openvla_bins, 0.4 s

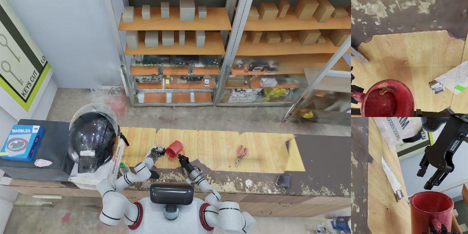R 26 256 1342, -59 -61 52, 22 -75 -63, 10. L -99 212 1350, 22 -17 96, -97 -10 20, 42. Camera 1342, 1 -55 -83

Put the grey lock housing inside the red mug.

128 128 128 128 128 128 0 119 119 133 112 113 104 210
